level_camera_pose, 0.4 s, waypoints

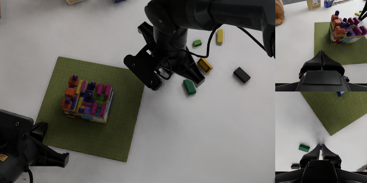R 49 675 344, 6 100 5, -65 0 76, 6. L -201 674 218, 21 68 71, 96 0 -29, 0. Camera 688, -2 92 40, 100 2 0
R512669336506600505435500576006 L450669305521568571596500471000

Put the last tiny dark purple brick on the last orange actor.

R512666336502600507438496579000 L450670303521570568596500471000
